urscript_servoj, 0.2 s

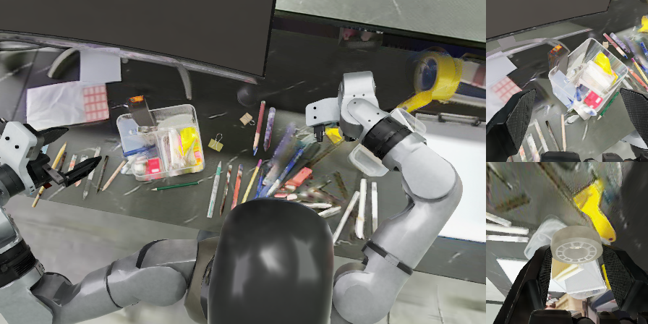R joints -108 -46 101 12 15 42 81, 322 -152 106, 0 -27 -96, 99 15 -4, 45. L joints 50 68 87 -2 -45 43 -84, 160 347 221, 71 -41 -57, -47 -88 6, 82. Camera 64 39 748, 22 4 -98, 18 -98 0
servoj([-1.8882, -0.7968, 1.7593, 0.2111, 0.2638, 0.7245, 1.4079]) # right
rq_move(116) # right
servoj([0.8733, 1.1830, 1.5222, -0.0362, -0.7818, 0.7580, -1.4732]) # left
rq_move(0) # left

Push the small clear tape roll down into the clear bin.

servoj([-1.9200, -1.0362, 1.7718, 0.1338, 0.3211, 0.3291, 1.3649]) # right
rq_move(255) # right
